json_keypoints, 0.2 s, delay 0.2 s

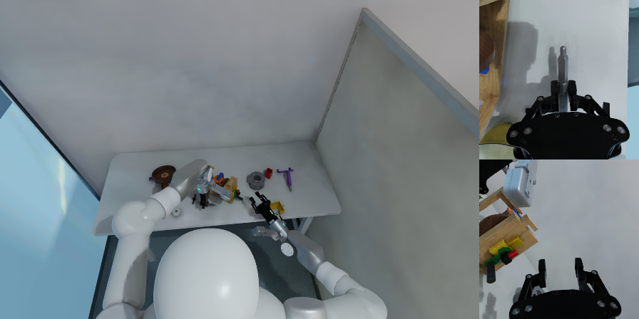R 521 -151 144, 78 57 25, 11 -52 85, 38. L 551 85 45, 0 0 -100, -98 20 0, 11. Camera -57 -51 1142, 63 -3 -78, -3 -100 1
{"right": {"points": [427.1, -219.8, 114.1, 517.6, -136.2, 119.9, 523.8, -166.1, 168.7]}, "left": {"points": [551.0, 84.2, 164.7, 535.6, 87.6, 44.7, 566.4, 81.4, 44.7]}}

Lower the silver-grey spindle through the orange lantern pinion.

{"right": {"points": [427.1, -219.8, 114.1, 517.6, -136.2, 120.1, 523.8, -165.9, 168.5]}, "left": {"points": [551.0, 84.5, 174.3, 541.5, 86.7, 54.3, 561.1, 82.8, 54.3]}}
